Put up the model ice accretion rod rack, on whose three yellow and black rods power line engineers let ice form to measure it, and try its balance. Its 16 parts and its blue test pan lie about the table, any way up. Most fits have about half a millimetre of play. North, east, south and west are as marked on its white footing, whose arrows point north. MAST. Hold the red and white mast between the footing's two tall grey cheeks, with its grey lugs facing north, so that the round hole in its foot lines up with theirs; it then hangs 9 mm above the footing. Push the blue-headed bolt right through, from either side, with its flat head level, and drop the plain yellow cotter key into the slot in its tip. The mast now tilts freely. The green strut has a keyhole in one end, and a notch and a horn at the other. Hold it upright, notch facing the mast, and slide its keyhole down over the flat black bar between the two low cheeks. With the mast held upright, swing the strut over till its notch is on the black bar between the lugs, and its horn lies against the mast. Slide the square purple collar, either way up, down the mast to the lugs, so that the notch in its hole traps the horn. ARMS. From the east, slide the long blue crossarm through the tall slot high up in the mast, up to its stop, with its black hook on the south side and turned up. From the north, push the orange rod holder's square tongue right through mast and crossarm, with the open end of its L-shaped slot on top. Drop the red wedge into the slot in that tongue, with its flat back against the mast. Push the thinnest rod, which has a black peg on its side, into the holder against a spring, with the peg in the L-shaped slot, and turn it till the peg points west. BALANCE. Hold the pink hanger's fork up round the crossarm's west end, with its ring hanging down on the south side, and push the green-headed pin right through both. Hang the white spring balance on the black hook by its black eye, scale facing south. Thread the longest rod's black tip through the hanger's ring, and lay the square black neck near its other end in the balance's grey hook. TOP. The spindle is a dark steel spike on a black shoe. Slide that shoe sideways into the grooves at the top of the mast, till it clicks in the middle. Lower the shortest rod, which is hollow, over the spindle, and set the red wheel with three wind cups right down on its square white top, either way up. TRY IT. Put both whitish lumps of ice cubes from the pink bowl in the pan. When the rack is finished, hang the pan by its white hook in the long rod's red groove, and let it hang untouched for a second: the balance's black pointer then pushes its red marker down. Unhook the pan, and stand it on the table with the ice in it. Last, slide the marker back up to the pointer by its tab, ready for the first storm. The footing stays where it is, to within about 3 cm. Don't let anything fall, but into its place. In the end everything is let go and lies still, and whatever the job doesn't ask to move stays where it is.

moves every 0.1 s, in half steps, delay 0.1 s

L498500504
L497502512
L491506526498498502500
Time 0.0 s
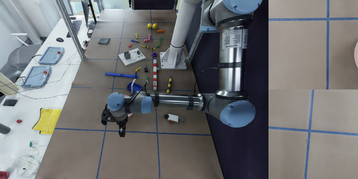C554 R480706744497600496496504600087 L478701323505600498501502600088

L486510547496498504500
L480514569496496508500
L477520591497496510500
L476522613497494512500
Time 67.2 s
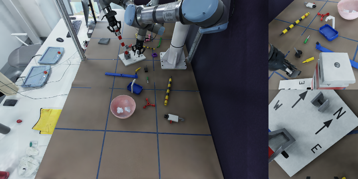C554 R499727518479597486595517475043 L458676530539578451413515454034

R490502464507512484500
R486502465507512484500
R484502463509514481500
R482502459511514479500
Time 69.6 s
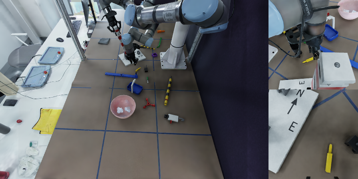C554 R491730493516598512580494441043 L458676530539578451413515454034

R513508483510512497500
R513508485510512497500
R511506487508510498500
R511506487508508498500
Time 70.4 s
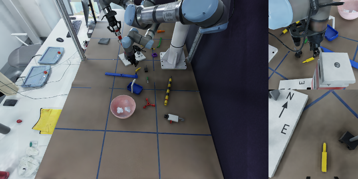C554 R493732490518597517575497434043 L458676530539578451413515454034

R510504491506506500500
R510504491504506500500
R510504491504506498500
R508504492504504498500
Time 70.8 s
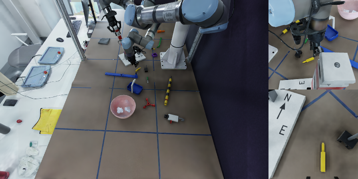C554 R493732489519596518573499432043 L458676530539578451413515454034

R508504492504504498500
R510504491504504498500
R510504491504506500500
R510504491504506500500
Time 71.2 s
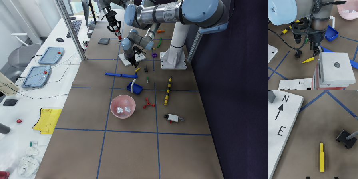C554 R494732488520596519572499430043 L458676530539578451413515454034

R508504492
R508502494
R506502496
R506502496
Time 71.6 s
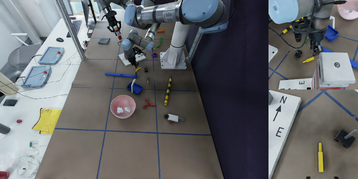C554 R494733488520596520570500429043 L458676530539578451413515454034

R506502498
R504502498
hold
hold
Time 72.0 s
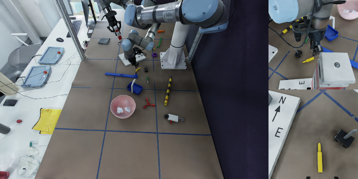C554 R495733487520596520570500428043 L458676530539578451413515454034

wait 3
R502510502
R504522506
R506532508
R509540510
R509546514
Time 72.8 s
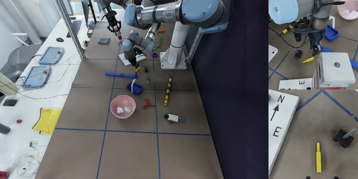C554 R495734487520596520570500429043 L458676530539578451413515454034

R509544514
R509542514
R509538514
R509536512
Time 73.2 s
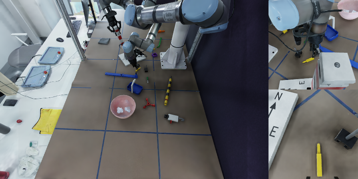C554 R496739488520596520570500429043 L458676530539578451413515454034

R507534512
R507530510
R505528510
R505526510
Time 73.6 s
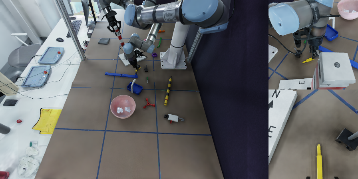C554 R497742489520596520570500429043 L458676530539578451413515454034

R505524510502498500500
R505522510
R505520510
R504518508
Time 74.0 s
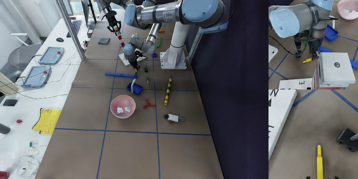C554 R497745489520596520570500429043 L458676530539578451413515454034

R502516506
R502516508
R502514508
R502514506
